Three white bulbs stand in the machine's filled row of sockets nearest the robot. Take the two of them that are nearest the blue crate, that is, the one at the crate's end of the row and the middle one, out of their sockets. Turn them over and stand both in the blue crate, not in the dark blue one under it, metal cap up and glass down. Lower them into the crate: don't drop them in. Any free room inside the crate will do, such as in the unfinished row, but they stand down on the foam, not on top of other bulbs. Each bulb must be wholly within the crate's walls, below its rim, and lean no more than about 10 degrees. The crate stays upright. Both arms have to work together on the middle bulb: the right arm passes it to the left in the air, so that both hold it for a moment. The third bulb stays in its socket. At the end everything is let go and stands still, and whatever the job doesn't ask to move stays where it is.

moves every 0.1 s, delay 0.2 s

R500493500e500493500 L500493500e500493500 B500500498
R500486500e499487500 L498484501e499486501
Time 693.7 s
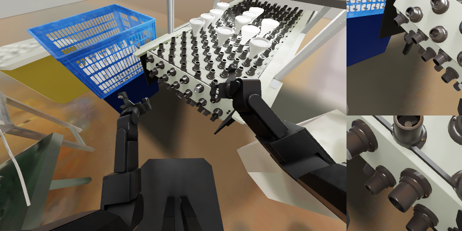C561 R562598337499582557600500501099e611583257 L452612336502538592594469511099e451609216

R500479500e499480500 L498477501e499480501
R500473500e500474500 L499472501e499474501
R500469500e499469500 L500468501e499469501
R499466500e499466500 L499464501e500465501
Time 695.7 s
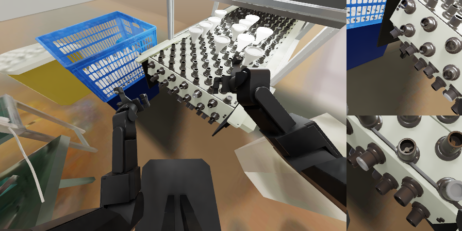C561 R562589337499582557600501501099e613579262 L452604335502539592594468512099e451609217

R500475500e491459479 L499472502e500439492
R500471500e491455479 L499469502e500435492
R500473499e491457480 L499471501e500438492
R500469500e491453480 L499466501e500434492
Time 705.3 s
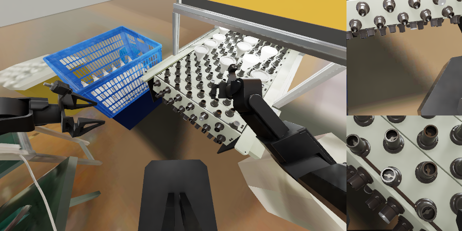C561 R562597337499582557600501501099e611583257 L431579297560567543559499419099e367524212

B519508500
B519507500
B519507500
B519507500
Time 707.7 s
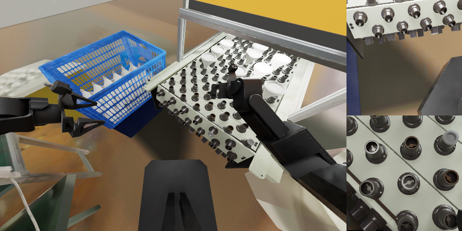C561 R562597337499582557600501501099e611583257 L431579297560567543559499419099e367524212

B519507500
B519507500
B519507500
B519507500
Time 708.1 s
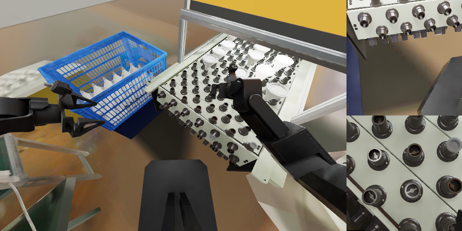C561 R562597337499582557600501501099e611583257 L431579297560567543559499419099e367524212

B519508500
B519508500
B519508500
B519508500
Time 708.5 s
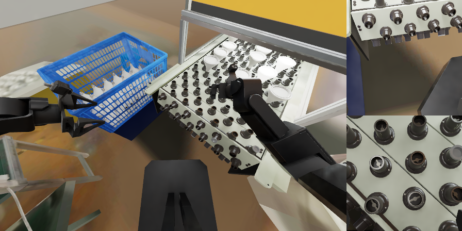C561 R562597337499582557600501501099e611583257 L431579297560567543559499419099e367524212

B519507500
B519507500
B519507500
B519507500
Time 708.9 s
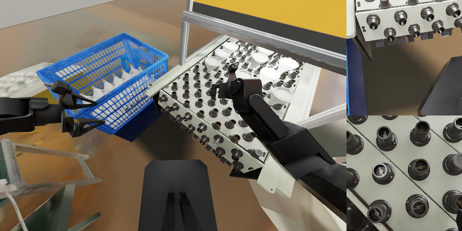C561 R562597337499582557600501501099e611583257 L431579297560567543559499419099e367524212

B519507500
B519508500
B519508500
B519508500
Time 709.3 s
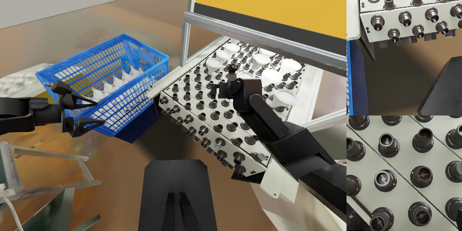C561 R562597337499582557600501501099e611583257 L431579297560567543559499419099e366524212

B519507500
B519507500
B519507500
B519507500
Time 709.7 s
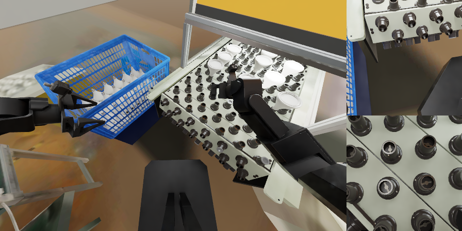C561 R562597337499582557600501501099e611583257 L431579297560567543559499419099e367524212

B519508500
B519508500
B519508500
B519508500
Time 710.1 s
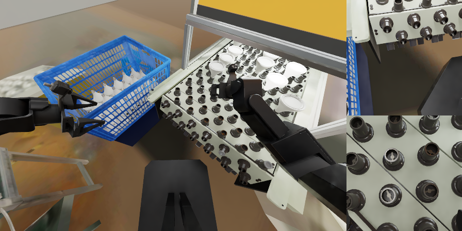C561 R562597337499582557600501501099e611583257 L431579297560567543559499419099e367524212

B519507500
B519507500
B519507500
B519507500
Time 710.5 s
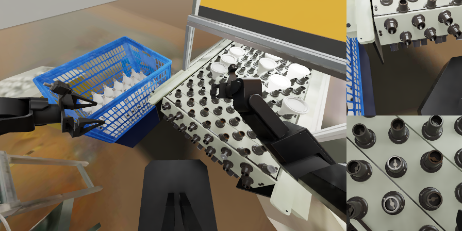C561 R562597337499582557600501501099e611583257 L431579297560567543559499419099e367524212

B519507500
B519508500
B519508500
B519508500
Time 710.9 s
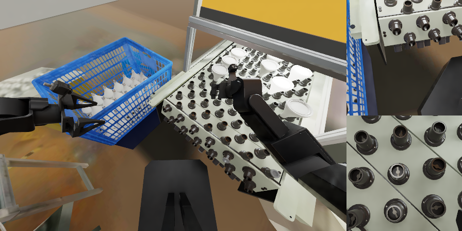C561 R562597337499582557600501501099e611583257 L431579297560567543559499419099e366524212

B519507500
B519507500
B519507500
B519507500
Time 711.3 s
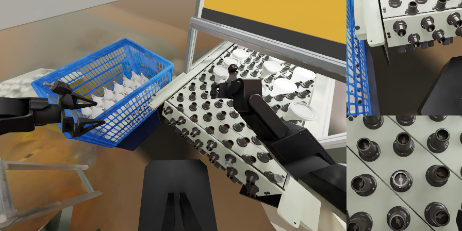C561 R562597337499582557600501501099e611583257 L431579297560567543559499419099e367524212

B519508500
B519508500
B519508500
B519507500
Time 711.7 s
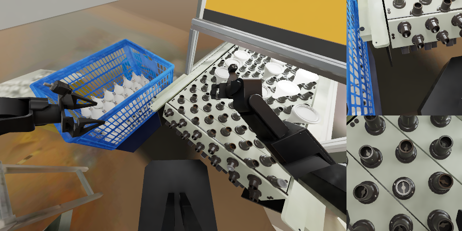C561 R562597337499582557600501501099e611583257 L431579297560567543559499419099e367524212

B519507500
B519507500
B519507500
B519508500
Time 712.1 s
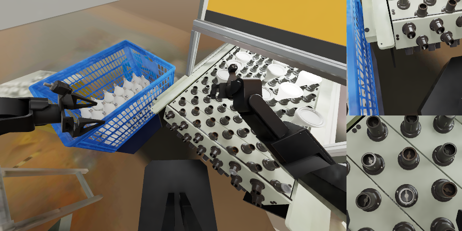C561 R562597337499582557600501501099e611583257 L431579297560567543559499419099e367524212

B519508500
B519508500
B519508500
B519507500
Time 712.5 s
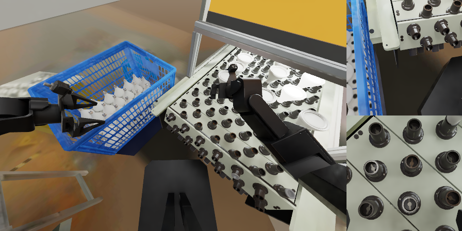C561 R562597337499582557600501501099e611583257 L431579297560567543559499419099e367524212

B519507500
B519507500
B519507500
B519507500
